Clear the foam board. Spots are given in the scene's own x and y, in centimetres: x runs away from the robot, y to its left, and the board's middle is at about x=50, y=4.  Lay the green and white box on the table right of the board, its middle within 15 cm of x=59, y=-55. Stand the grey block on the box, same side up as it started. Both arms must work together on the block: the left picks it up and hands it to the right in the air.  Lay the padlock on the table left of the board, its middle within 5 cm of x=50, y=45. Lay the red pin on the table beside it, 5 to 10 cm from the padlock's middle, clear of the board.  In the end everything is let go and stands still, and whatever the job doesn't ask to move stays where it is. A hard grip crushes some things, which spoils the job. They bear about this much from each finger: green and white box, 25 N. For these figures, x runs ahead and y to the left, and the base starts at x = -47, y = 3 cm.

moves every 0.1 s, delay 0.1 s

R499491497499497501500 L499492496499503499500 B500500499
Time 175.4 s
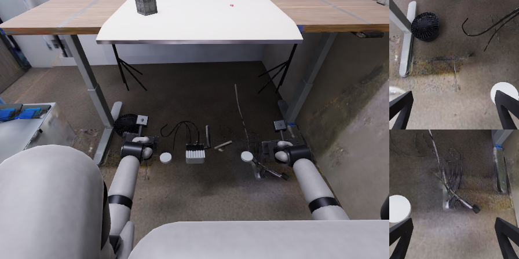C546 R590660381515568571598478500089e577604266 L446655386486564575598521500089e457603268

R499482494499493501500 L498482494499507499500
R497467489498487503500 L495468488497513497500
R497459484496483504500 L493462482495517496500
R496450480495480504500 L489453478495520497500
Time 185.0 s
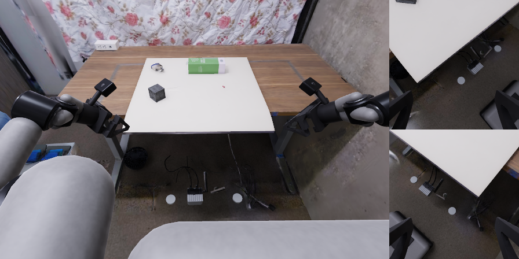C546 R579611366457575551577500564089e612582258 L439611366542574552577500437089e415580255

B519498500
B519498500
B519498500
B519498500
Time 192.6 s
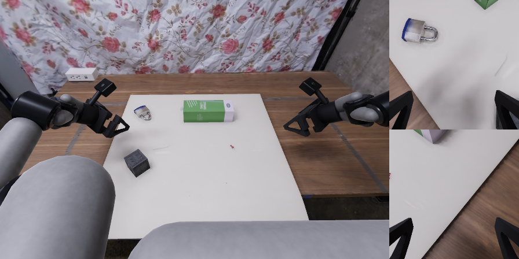C546 R580609366456575550576500565089e613580259 L440610365542574552578500437089e417578254

B519498500
B519498500
B519498500
B519498500
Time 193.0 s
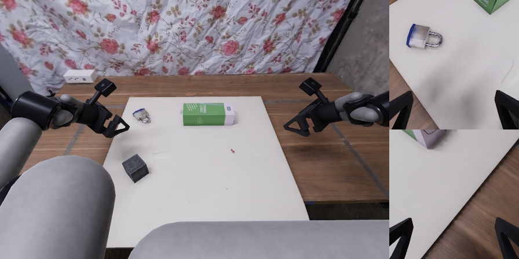C546 R580609368456575550576500565089e613579261 L439609366542574553578500437089e417578255

B520498500
B520499500
B520499500
B520498500
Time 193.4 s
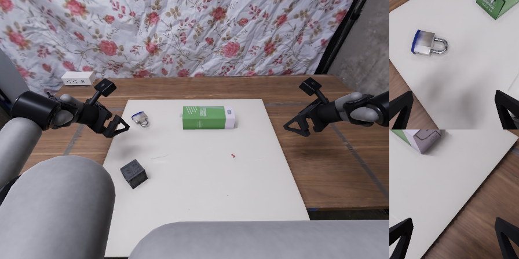C546 R582608365457575551576500565089e614579258 L441609364542574552578500437089e418577254

B519498500
B519498500
B519498500
B519498500
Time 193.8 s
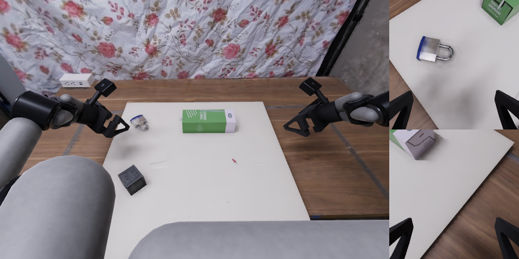C546 R577608366455575550575500567089e612579260 L436608362541574553579500439089e416577251

B519498500
B519498500
B519498500
B520498500
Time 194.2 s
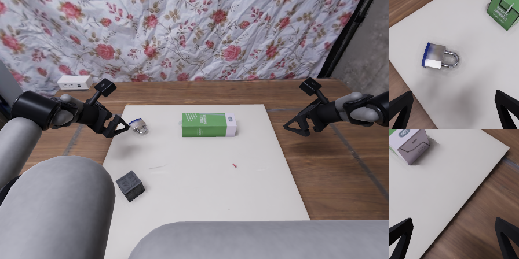C546 R579608364456575550576500566089e613579257 L438608362542574553578500438089e417577251

B520498500
B520498500
B519498500
B519498500
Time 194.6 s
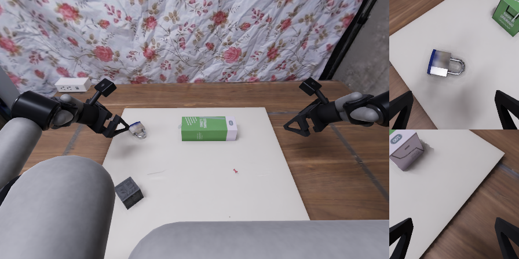C545 R581603369457575551576500565089e613574261 L440603369542574552577500437089e417572258

B519498500
B519498500
B519498500
B519498500
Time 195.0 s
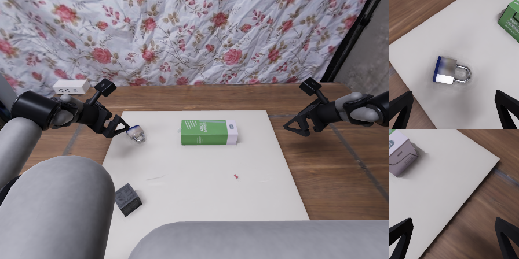C546 R579608366456575550575500566089e613579259 L438608363541574553579500438089e417577252

B519499500
B520499500
B520498500
B515498500
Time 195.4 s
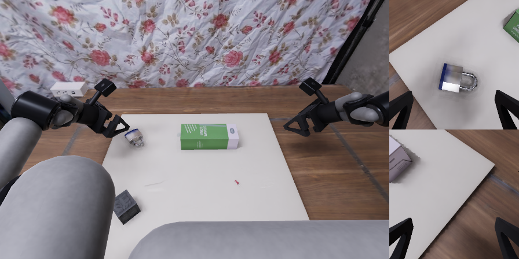C545 R579609367457575551576500565089e612579259 L439609367542574552577500437089e416578256

B510499500
hold
hold
hold
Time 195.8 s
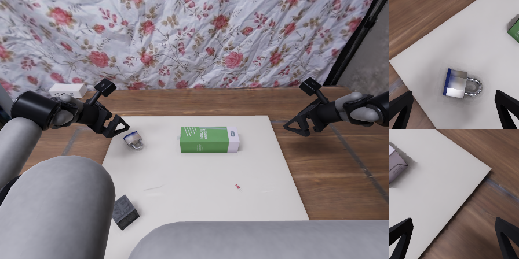C546 R580610370456575550576500565089e613581263 L439610369542574553578500437089e417579258

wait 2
R490499500499496498500
R480500499498493496500
R464500499497487492500
R456497501497483488500
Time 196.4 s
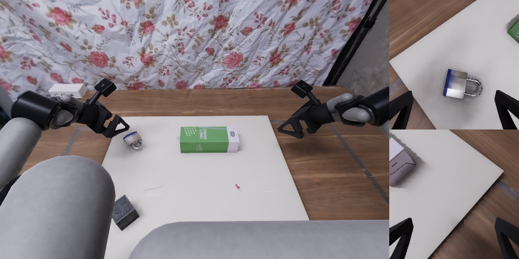C545 R574610364455577545572501569089e613576260 L440607365542574552577500436089e417576255

R446496501496479487500
R445493504496479486500
R444493507496479485500
R438491507497478486500
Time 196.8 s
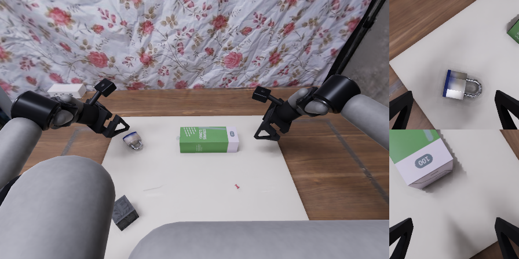C545 R549614362461590522544497590089e609563278 L440607365542574552577500436089e417576255

R437490508497478487500
R436491507496478487500
R441492506497480488500
R444492505498481490500
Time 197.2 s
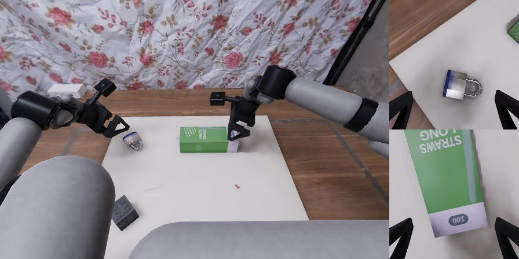C545 R525614362475597505515499599089e594554296 L440607365542574552577500436089e417576254

R460493505498486493500
R472495503499491495500
R485495502500495498500
R496498501
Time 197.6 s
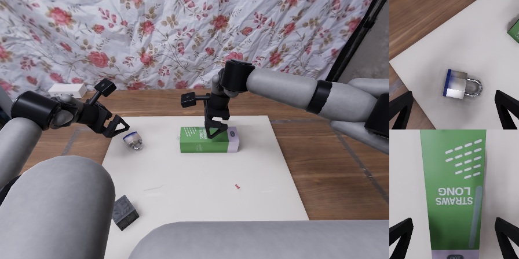C545 R512613363481598499500501600089e582549304 L440607365542574552577500436089e417576254

hold
R502499501
hold
R501499501
R501499500
R501499500
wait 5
R502509500
R503519500
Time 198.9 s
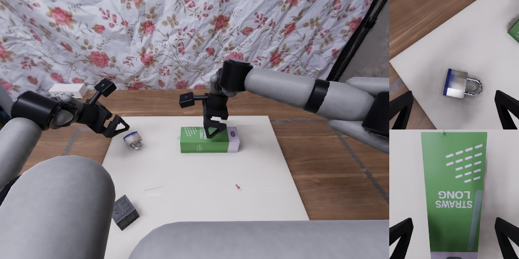C545 R512613363481598499499500600089e581550304 L440607365542574552577500436089e417576255

R503529499
R501535499
R499527499500501500495
R496518499500501501495
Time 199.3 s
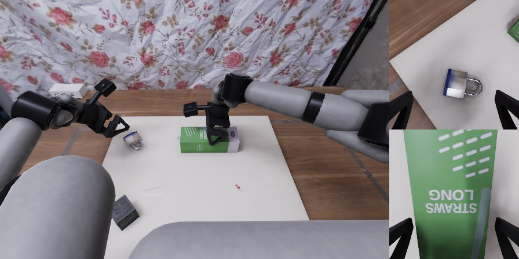C545 R515624364483598499501501600088e581554303 L440607365542574552577500436089e417576255

R494507499500500501494
R496501501501500501494
R497499501501500501494
R498499501501500501494
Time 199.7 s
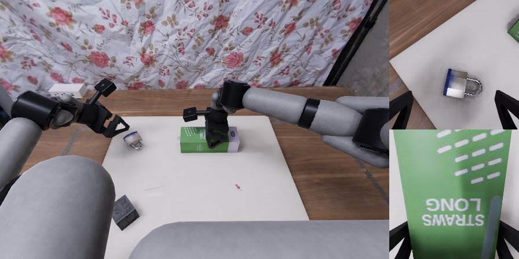C545 R515627363482598499501502600080e581556303 L440607365542574552577500436089e417576255

R497499501501500501494
R497498501501500501494
R498499500500500500494
R499499500500500500494
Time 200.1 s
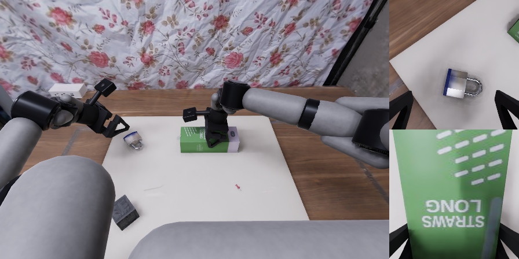C545 R514627363482598499501501600073e581557303 L440607365542574552577500436089e417576255

R499499500500500500495
R499498500500500500507
R500487500
R500476501
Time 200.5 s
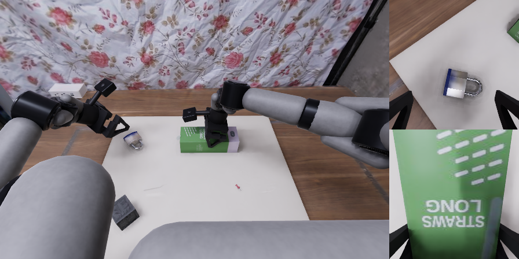C545 R514627363482598499500501600072e581556303 L440607365542574552577500436089e417576255

R500470501
R502470502
R505483501
R504492500
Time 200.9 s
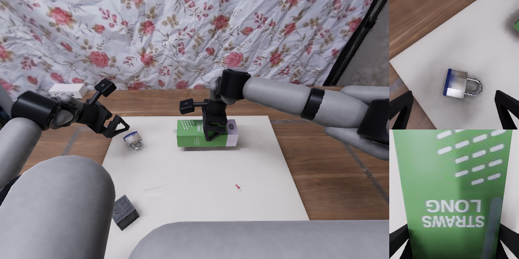C545 R512618363481598500499500600072e581552304 L440607365542574552577500436089e417576255

R503497499
R503498498
R503498498
R503498499
R501498500
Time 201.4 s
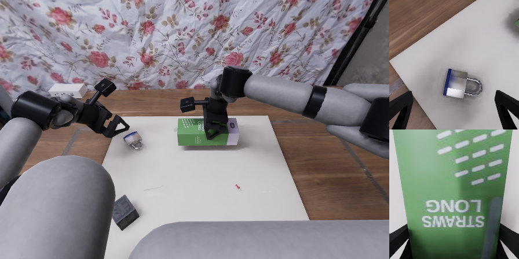C545 R513617363482598499500501600072e581551304 L440607365542574552577500436089e417576255

R501498500
R500498500
hold
hold
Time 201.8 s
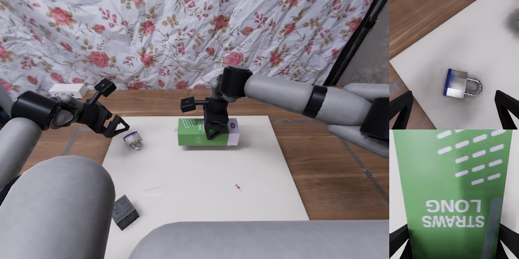C545 R513617363482598499500501600072e582551304 L440607365542574552577500436089e417576254

hold
R511499499
R522499497
R544501495500498500500
R557502493500497500500
R570504491500498499500
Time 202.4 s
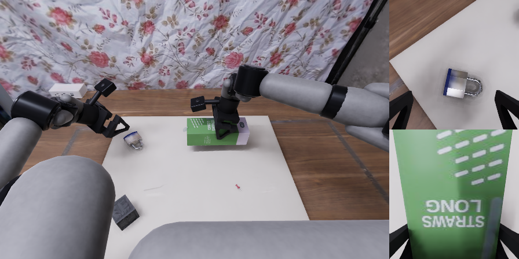C545 R526616362481598500497500600072e592548298 L440607365542574552577500436089e417576255

R574505489500498499500
R573504488500497500500
R573503489499497500500
R573503489500498499500
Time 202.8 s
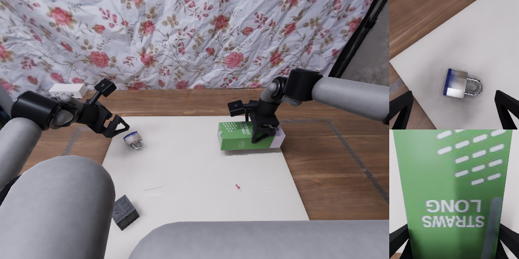C545 R554616358481598498493501600072e608542285 L440607365542574552577500436089e417576255

R573504488500498499500
R572504487500497499500
R573504489500498500500
R574504489500498500500
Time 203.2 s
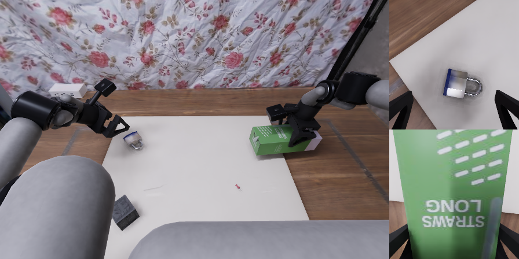C545 R582617354481598497488500599072e616536274 L440607365542574552577500436089e417576255

R573504488500498499500
R571505487500498499500
R570504487499498500500
R567505487499498500500
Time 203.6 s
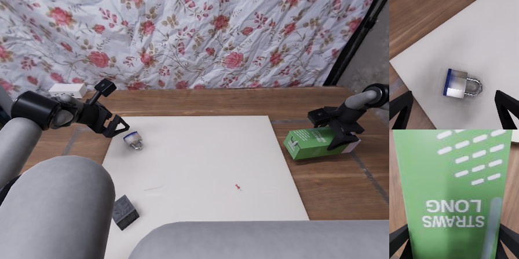C545 R607617351482598498485499599072e619534268 L440607365542574552577500436089e417576255

R563506486499497500500
R545514488499497500500
R532521490
R507529495498498502500
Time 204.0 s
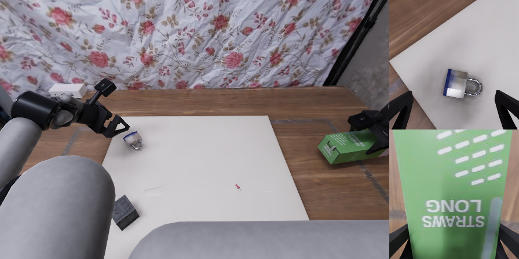C545 R632619348484599498484499599072e620537268 L440607365542574552577500436089e417576255

R497532497498498502500
R495526498e495513508
R496519499e496508506
R498509501
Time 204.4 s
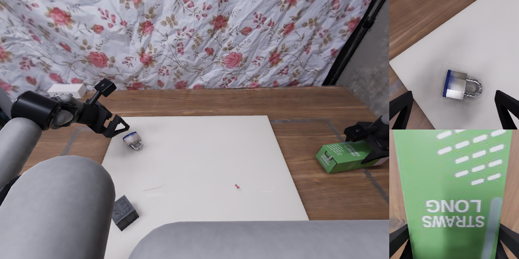C545 R633629346482598495483502599072e619544271 L440607365542574552577500436089e417576255

R498503502
R497502500501499500518
R497502500501499500518
R498502499500499500512
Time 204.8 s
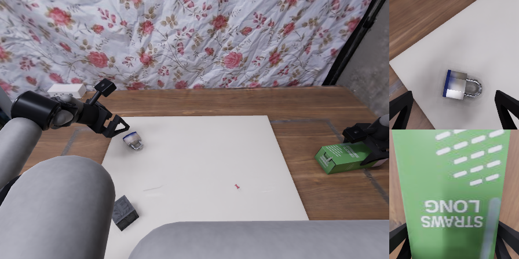C545 R632630347482598496482500598087e618544271 L440607365542574552577500436089e417576255

R499503498
R500502498
hold
hold
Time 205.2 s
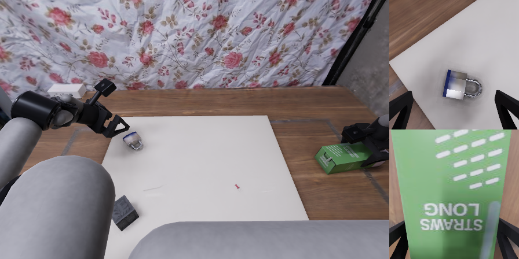C545 R633630347482598496482501598088e618544271 L440607365542574552577500436089e416576255

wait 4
R500491500 L500500500500505502500
R500483500 L501502500500509504500
R498468501 L501506500499515508500
R502455502 L501505501500519510500
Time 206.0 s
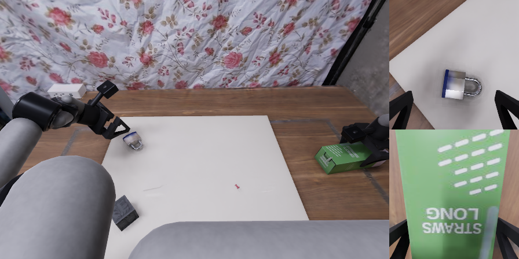C545 R631628346481598496481501598088e619542271 L441609365545576548571502430089e415573255

R504451502 L500504502500523512500
R504454501 L499504502500525514500
R502467499 L500504502501525514500
R501477499 L499502503502525513500
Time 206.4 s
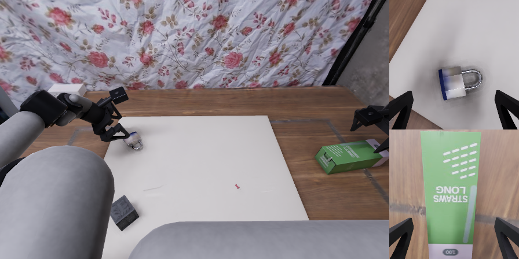C545 R632610348482598497481499598088e620533268 L443614365545584531539513409089e412564260

R500489498 L500503503501525513495
R499495498 L501504503500525513495
R499498499 L503502504501525512500
R499498499 L503502505501525512500
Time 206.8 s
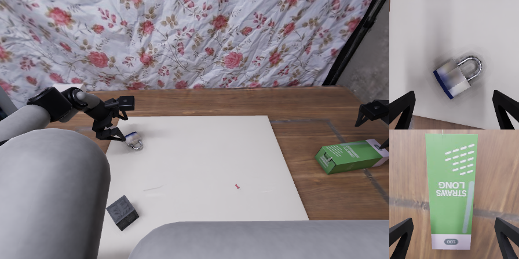C545 R632608347482598497481500598088e620531267 L442617365538591518506516402084e413560266

R499498499 L503504504501525513500
R499498499 L505504504501525512500
L505504504500525512500
L503505504500525512500
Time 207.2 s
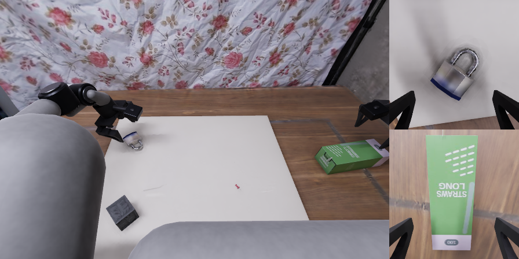C545 R632607347482598496482500598088e620531267 L443620366526596506468515406084e416561273

L504505504501525512495e510489521
L504505504501525512495e510486521
L503502505501523511500
L502498508502520510500
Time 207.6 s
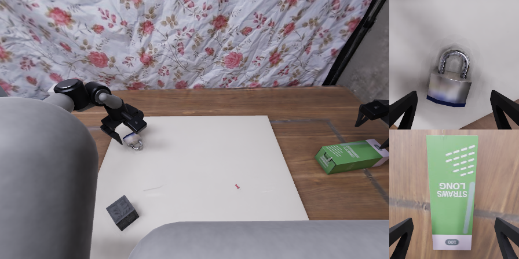C545 R632607347482598496482500598088e620530267 L444625366510600499436505424080e421559280

L502499505501515508500
L503502501500511505500e505489510
L501501500500505503500e502488506
L499496503
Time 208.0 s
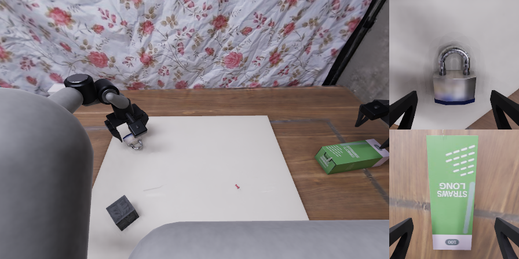C545 R632607347482598496482500598088e620530267 L445626366500600498422499437080e424558285

L498494504
L498496503
L498497502
L499497502
L499497502
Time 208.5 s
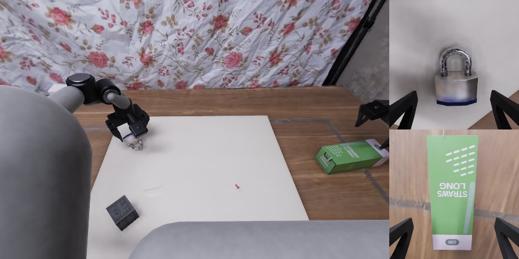C545 R632607347482598496482501598088e620530267 L446626367500600499421499438080e424556285

L498497502
L498497501
L500498501
hold
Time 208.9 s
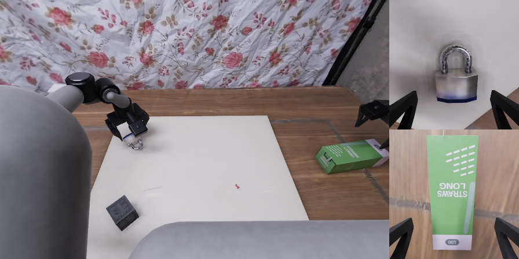C545 R632607347482598496482501598088e620530267 L445626367499600499422499438080e424556285

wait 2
L498506500
L496513500500498500500
L497519499499498500491
L502522497499500499491
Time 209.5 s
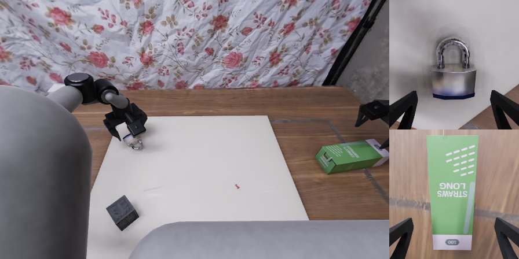C545 R632607347482598496482501598088e620530267 L443627368498600501423499437078e424557285

L504519497499500499491e505503503
L503514497e503500503
L502507498499501500460
L502500501500501499460
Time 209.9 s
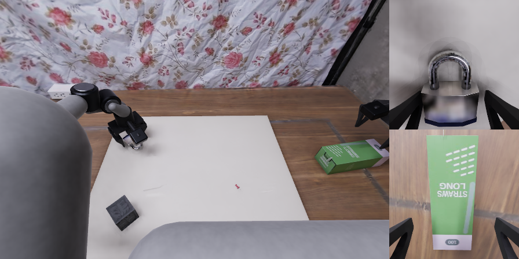C545 R632607347482598496482501598088e620530267 L443634367499600499423499436060e425559286

L501499500500500500460
L501499500500500500460
L501500499500500500460
L501493499
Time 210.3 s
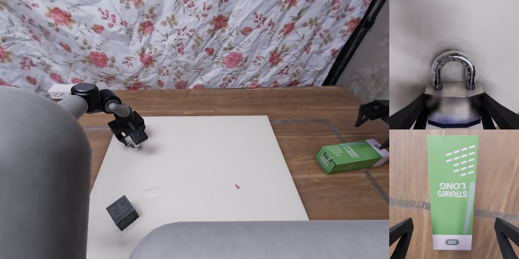C545 R632607347482598496482501598088e620530267 L443635367499600499423499436053e425558286

L501486499
L501475499
L499467500
L498471501
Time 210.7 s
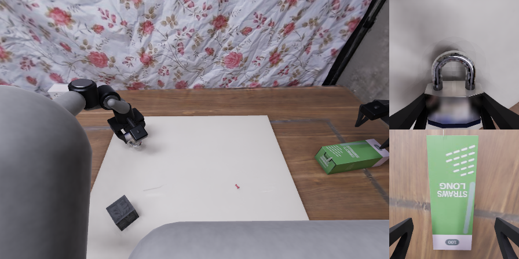C545 R632607347482598496482501598088e620530267 L444629367500600500423500436053e424556285

L497478501
L498489499e499487502
L500495499e500490502
L501496501
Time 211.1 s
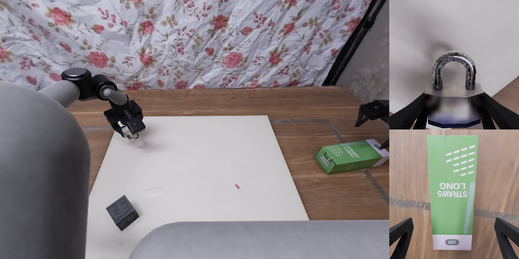C545 R632607347482598496482501598088e620530267 L444623367499600500422499437053e423552285

L499497501
L500497501
L501497501
L500497501
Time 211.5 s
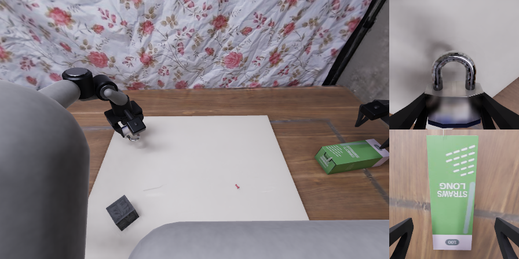C545 R632607347482598496482501598088e620530267 L444623367499600499422499437053e423551285

L500498500
hold
hold
L492500493499499500490
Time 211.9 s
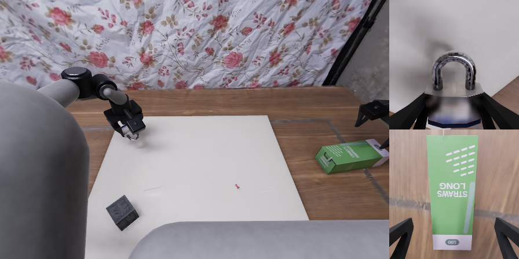C545 R632607347482598496482501598088e620530267 L444622367499600500423499436053e422550284

L483500485499497500490
L466502471500494500490
L455504462500492500490
L444508452498491502490
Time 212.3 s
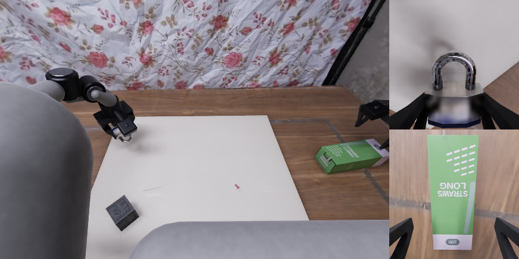C545 R632607347482598496482501598088e620530267 L434621360501600502427502431053e417544277

L442508450498490502490
L443505450498490501490
L442505450498490501490
L445505452499491501490
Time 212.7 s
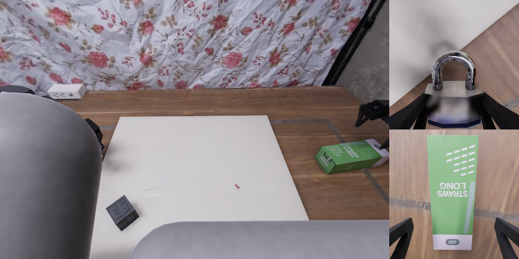C545 R632607347482598496482501598088e620530267 L411624341499600500438500422053e410533264

L450505454499491500490
L463511464498494500490
L472518473498496501490
L489525485
